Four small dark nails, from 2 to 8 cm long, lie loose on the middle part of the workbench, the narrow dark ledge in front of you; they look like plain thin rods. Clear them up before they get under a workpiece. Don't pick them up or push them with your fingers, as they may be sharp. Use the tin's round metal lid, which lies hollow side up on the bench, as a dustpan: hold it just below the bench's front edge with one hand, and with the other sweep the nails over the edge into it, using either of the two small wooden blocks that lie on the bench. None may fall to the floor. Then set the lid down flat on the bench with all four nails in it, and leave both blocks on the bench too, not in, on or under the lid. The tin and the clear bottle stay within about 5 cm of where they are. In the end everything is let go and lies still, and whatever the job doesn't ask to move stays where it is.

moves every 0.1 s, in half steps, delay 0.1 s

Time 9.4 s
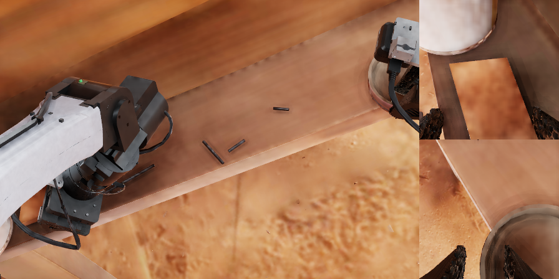C559 R522675352435573518523497597032 L402688340425566505508502600073

R503504499 L529490493501502489500
R503504499 L527490492501502489500
R504504497 L527490492501502489500
R504504497 L529490493501502489500
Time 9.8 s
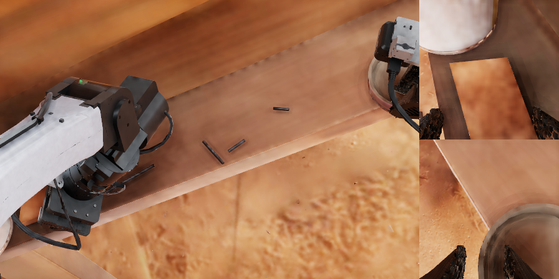C559 R522675352435574519524497597032 L402688340425566505508502600073

R504504497 L529490493502500488500
R504504497 L529490493502500488500
R504504497 L529490493502502488500
R504504497 L529490493502502488500
R504504497 L529490493502502488500
R504504497 L530490496502500488500
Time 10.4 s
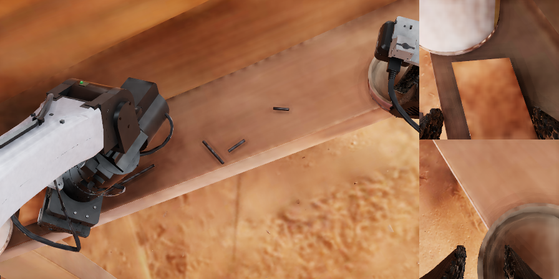C559 R522675352435574519524497597032 L402688339425566505508502600073

R504504497 L530490496502500488500
R504504497 L528490499502500488500
R504504497 L526490498502500488500
R504504497 L526490498502500488500
R504504497 L526490498502500488500
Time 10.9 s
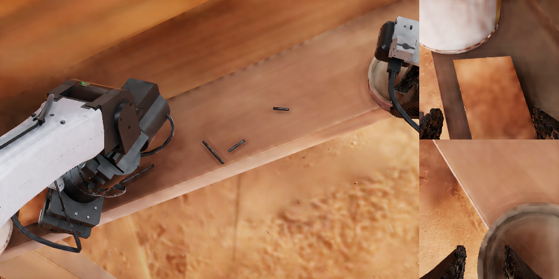C559 R522675352435574519524497597032 L403688339425566505508502600073

L526490498502500488500
L526490498502500488500
L521490500503502490500
L512490502
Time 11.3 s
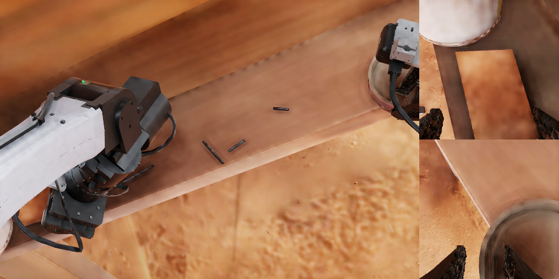C559 R522675352435574519524497597032 L405688338428569504508503600073

L503492506
L497492510
L496492512
L494492511
L496490507
L498488504
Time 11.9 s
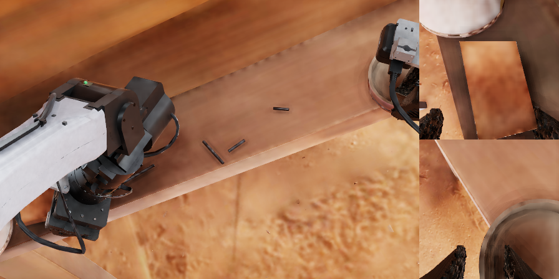C559 R522675352435574519524497597032 L407688337429571504508503600073

L500488504
L499488506
L497488510
L495488509
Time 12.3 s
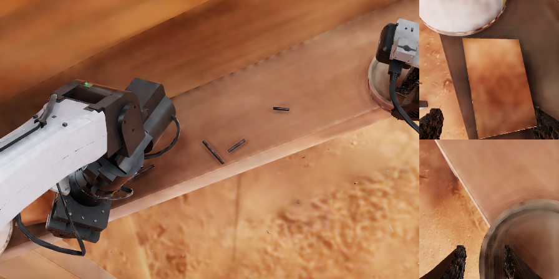C559 R522675352435574519524497597032 L407688336430571504509503600073

L494488511
L494488511
L494488511
L494488511
L494488511505500503500
L494488511
L494488511505500503500
L494488511505500503500
L494488511505500503500
L494488511
L494488511
L495488509
L495488509
L495490509
L495492509
L495492509
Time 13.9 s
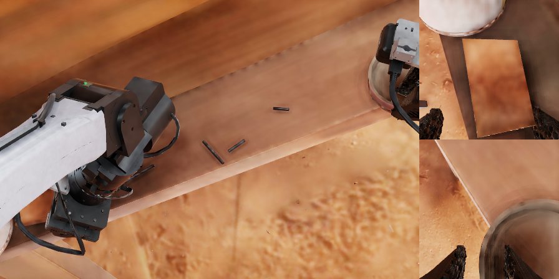C559 R522675352435574519524497597032 L407687337430571504509503600073

L495492509
L495492509
L495492509
L495492509
L496494507
L495496504
L497498501
hold
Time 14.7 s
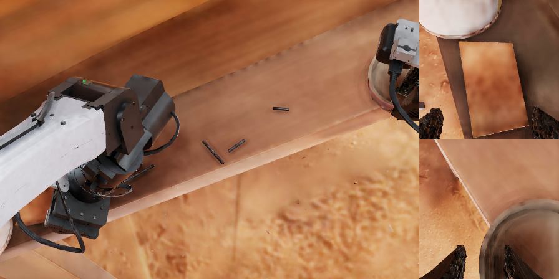C559 R522675352435574519524497597032 L407686337429571505509501600073

hold
R498500499500500500469 L497500501499500502465
R498500499500500500469 L497500501499500502465
R500500500500500500488 L498500499500500500481
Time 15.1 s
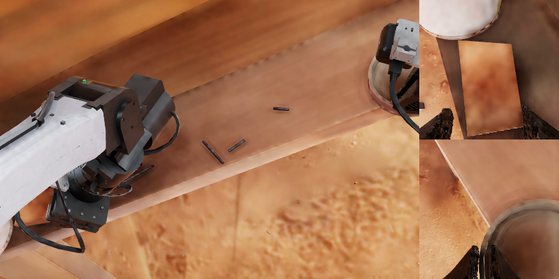C559 R522675352435574519524497597006 L407686338429571506509501600051

L497502496499500502495
L496504495497500501495
L496504495497500501495
L496504495499500502505
L497504496
R499472488 L497504496
R499444477 L497504496
R500440475 L496504495
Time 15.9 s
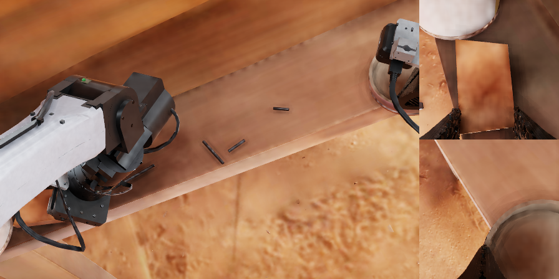C559 R522675352435574519524497597000 L407686338429571506509500600044

R496442448 L499494493499510502500
R494458426 L500484491499520502500
R496478418 L503480490499524502500
R490486422 L508478498502528501500
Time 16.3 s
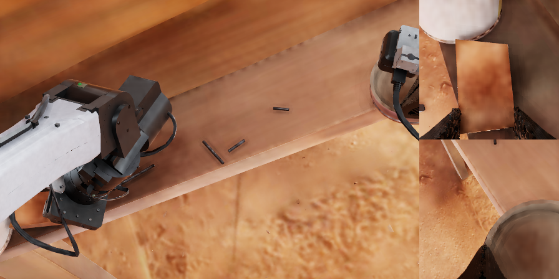C559 R522670343436575517522497597000 L406684337429570508512501599044

R485484431503506504500 L512484502502530501500
R481484430506506506500 L514492499500530500500
R467500448507506508500 L513496500500530500500
R455514469509508509500 L513498500502530501500
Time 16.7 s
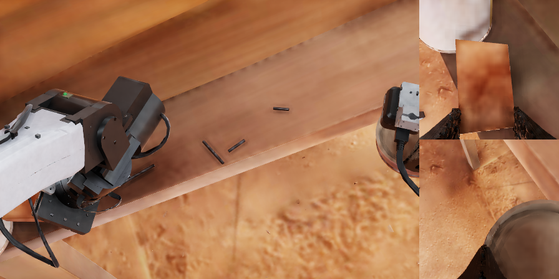C559 R521674328438577513520499598000 L408679336432571517524500597044

R454524489509510509500 L512500502502528501500
R454550498505510507500 L514502503502530501500
R457568499504508505500 L516504504502532501500
R453572502504508505500 L515506501502532501500
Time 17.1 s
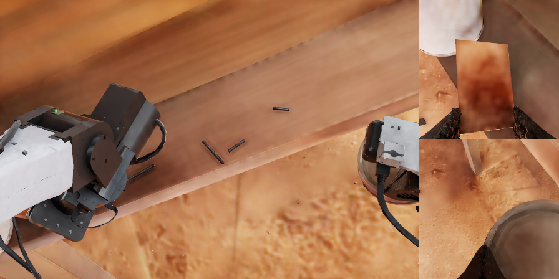C559 R516681323437576515521498598000 L409678334435571525536500593044

R458544507505506507500 L515506506504526502500
R443532512508506511500 L517506507504528500500
R425524521509504514500 L518508505504532500500
R416536521509504512500 L518510501503536499500
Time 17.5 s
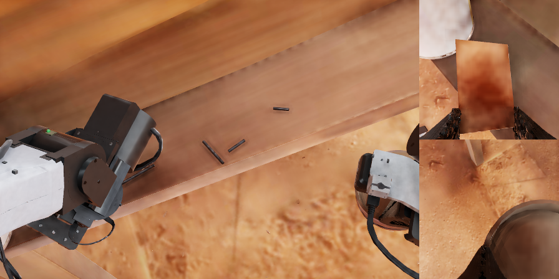C559 R513693321439578515522499597000 L410678333438571533547500588044

R409530521507504508500 L522510505505540498500
R405516528505504507500 L525512509506542497500
R397500535505504507500 L527514508505542496500
R401494535504506505500 L530514512506540494500
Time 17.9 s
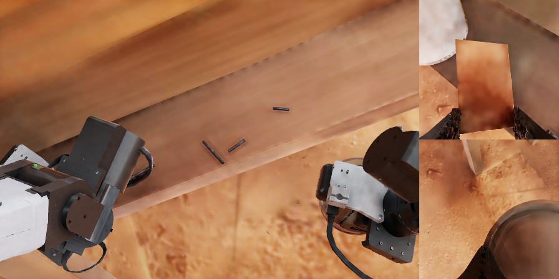C559 R500699324435574517522497598001 L410678331443571542560502580044

R416504525 L534514514505538491500
R433514514498504492500 L533514511505534491500
R455518507494504490500 L530512512505528491500
R467516502495504488500 L528512511505528491500
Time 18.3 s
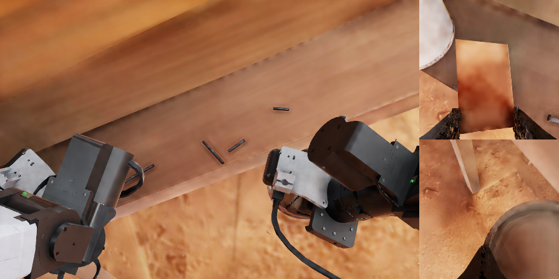C559 R484697329432571519522495597001 L412679330450571550572502570044

R472514501495504488500 L527512510505526491500
R471510498496504491500 L526512507505524491500
R475508496498504492500 L525510509506522489500
R480508496498504492500 L522508510506520489500
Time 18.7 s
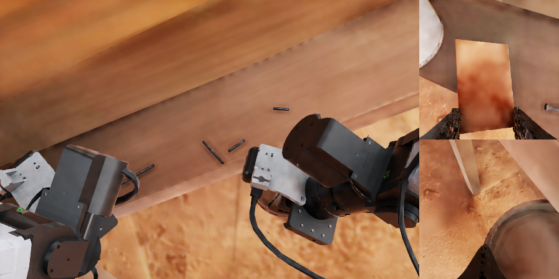C559 R479697330433572519523496597001 L414680329455571554578502563044

R483510498498504492500 L522508510506518489500
R483510498497504494500 L520508509505516491500
R488510498498504495500 L520508509505512491500
R492510498498504495500 L522510505505522491500
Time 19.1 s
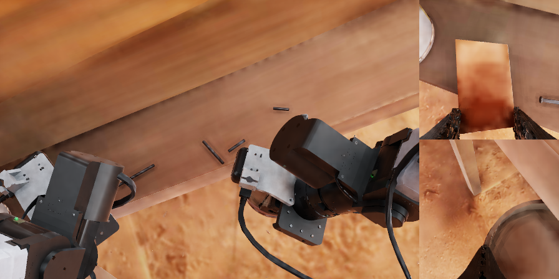C559 R476697330433572518523496597001 L415681329459572556582501558044

R495510497498502495500 L524512502506534489500
R496510498498502495500 L521510502506530489500
R496508500 L523504512507522490500
R494508499 L520498522510514490500
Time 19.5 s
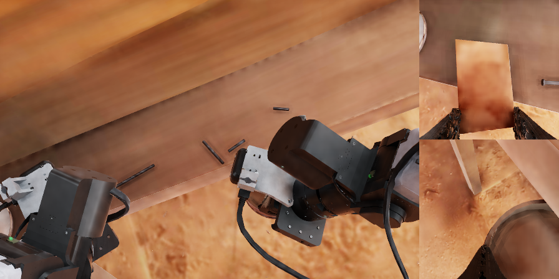C559 R476697330434573518523496597000 L416682326465573559587502549044

R494506499 L516500518507510490500
R494506499 L513502514507508490500
R496508500 L509502512506506489500
R494508499 L509502512507504490500
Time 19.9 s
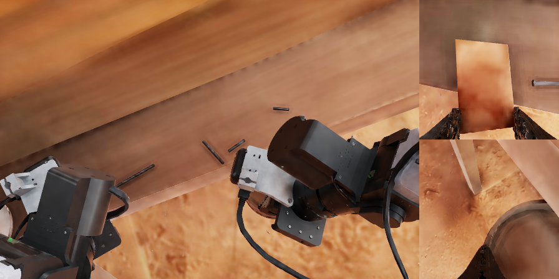C559 R476697330434573518523496597000 L417682327467572561589501546044

R494508499 L509502509507504490500
R494506499 L510502510507504490500
R496506500 L509502509507504490500
R494506499 L509502509507504492500
R494506499 L509502509505504491500
R494506499 L509504509505504491500
R494506499 L509502509507504492500
R494506499 L509504509505504491500
R496506498 L509504509505504491500
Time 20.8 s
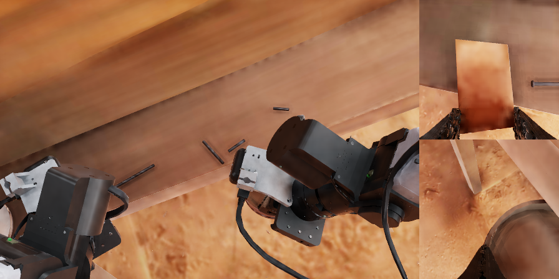C559 R476697330434573518523496597000 L417682327468572561589501546044

R499506497 L509502509507504492500
R503506499 L509504509507504492500
R502504501 L509504509505504491500
L509502509505504491500
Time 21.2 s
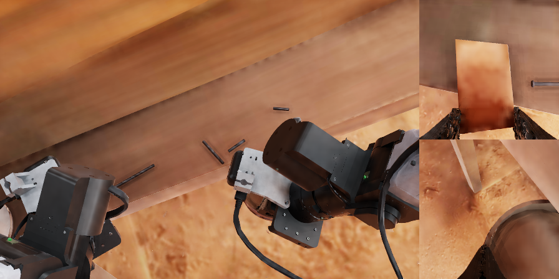C559 R476698329435574518523496597000 L417682327468572561589501546044

L509504509505504491500
L509504509505504491500
L509504509505504491500
L509502509507504492500
L509504509505504491500
L509502509507504492500
L507502508506504494500
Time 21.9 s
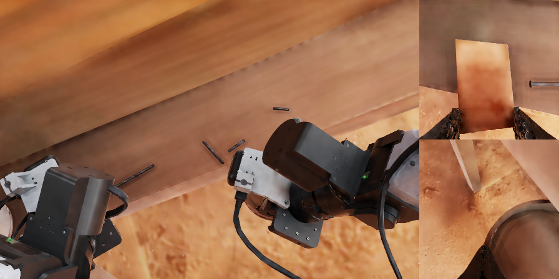C559 R476698329436574518524496597000 L418682327469572561589500546044

L507502508506504494500
L506504506504504493500
L506504506504502493500
L508510507504504493500
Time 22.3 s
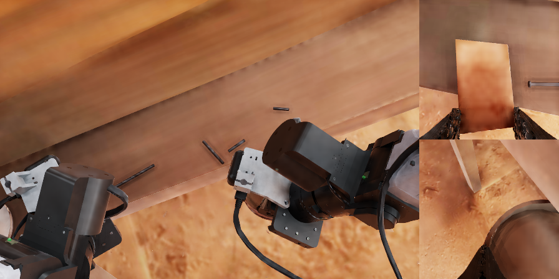C559 R476698329436574519524496597000 L418682328469572562589499546044

L511514508506504494500
L515520510506506494500
L515526510505506496500
L524528511503506495500
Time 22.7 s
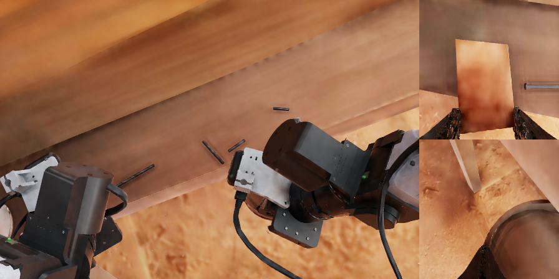C559 R476698329436574519524496597000 L419681329470572563589498545044

L532530513500506496500
L540530515
L548526521
L554520522
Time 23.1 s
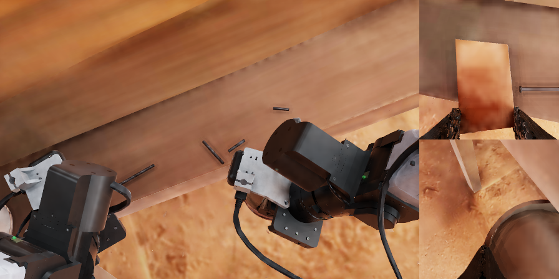C559 R476698329436574519524496597000 L420682330471571564590497544044

L549524515
L542530511
L539532508495498502500
L536532508495498502500
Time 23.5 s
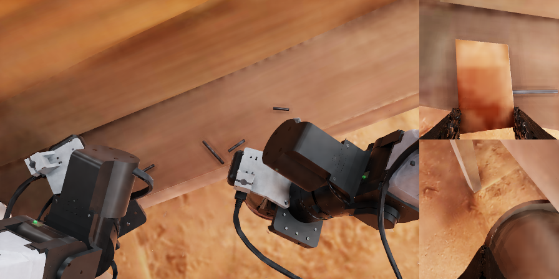C559 R476698329436574519524496597000 L427680334474570566590494543044

L531530505495498502500
L523530503495498502500
L514532499495498504500
L516534500495498504500
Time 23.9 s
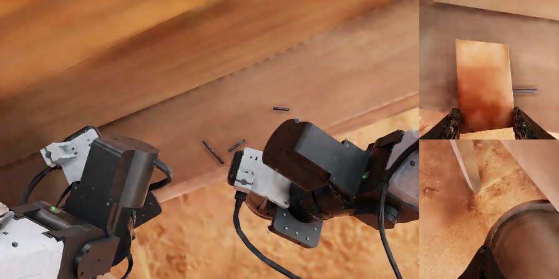C559 R476698329436574519524496597000 L432680336474571566590493543044

L518534501495498504500
L523532503
L523530503
L516530500
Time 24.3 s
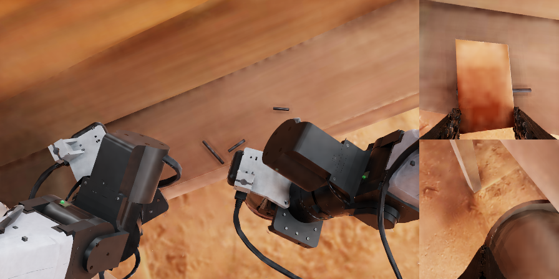C559 R476698329436574519524496597000 L434680337474571565590494543044

L511532497
L505534496
L505532496
L506532497
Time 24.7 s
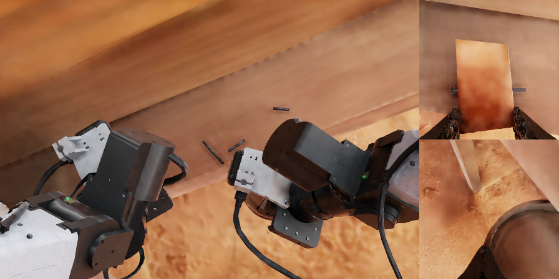C559 R476698329436574519524496597000 L435680337474571565590494543044

L505532498
L505532498
L506532497
L505532498
L506532497
L506532497
L505532498
L505532498
L506532497
L506532497
L508532498
L505532498
L506532497
L506532497
L507532499
L505532498
L506532497
L506532497
L506532497
L506532497
L491510495
L474486493
L450474484
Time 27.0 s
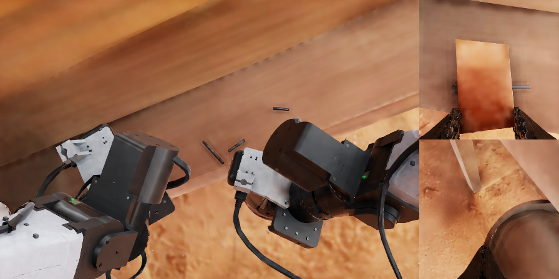C559 R476698329436574519524496597000 L435682337473572564590496543044

L428470473
L410472465
L413474471506502497500
L448476488510506494500
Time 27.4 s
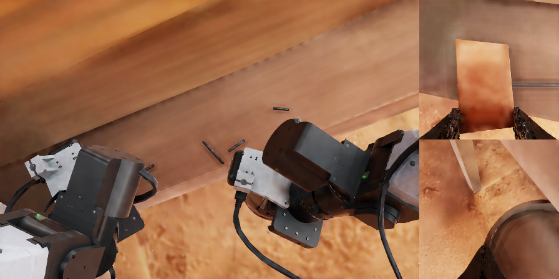C559 R476698329436574519524496597000 L423681330468573560589501546044

L459482492511508492500
L463482493512508491500
L470480497512508491500
L491492509512506491500
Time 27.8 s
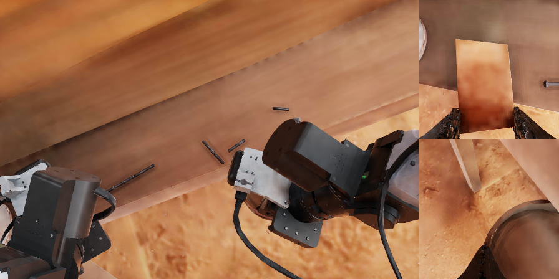C559 R476698329436574519524496597000 L413682325468573560589502546044

L514504521512508491500
L525516521510508490500
L525528516507506492500
L522530510503506495500
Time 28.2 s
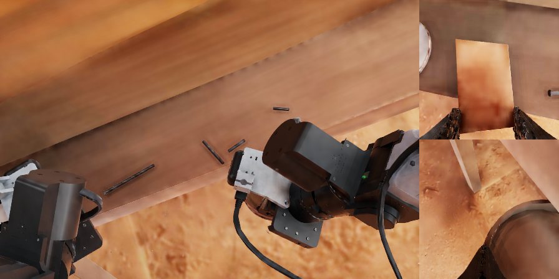C559 R476698329436574519524496597000 L412682327469571563589499546044

L526524512504506493500
L530514516507506492500
L531514519507506492500
L533516518504506493500
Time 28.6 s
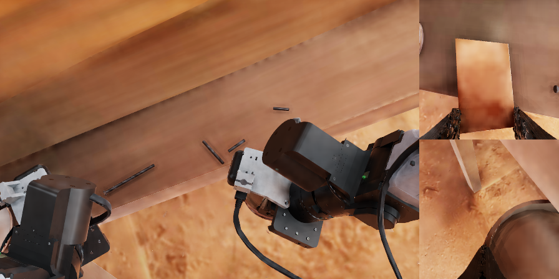C559 R476698329436574519524496597000 L413685327468572562589500545044

L535518519504506493500
L534522516503504490500
L532524513503504490500
L527522508501504489500
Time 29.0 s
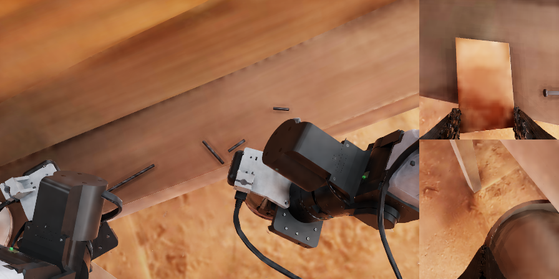C559 R476698329436574519524496597000 L415686329468570564589500546044

L525522504500506491500
L525522504499506488500
L525522504499508488500
L525522504499508488500
L525522504499508490500
L523522503499508490500
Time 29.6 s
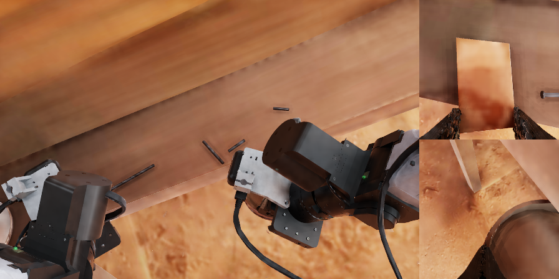C559 R476698329436574519524496597000 L415686330467569564589500546044

L523522503499508490500
L534522509499508490500
L543520512499508488500
L550518516498508487500
L556518514498506487500
L557518513495506488500
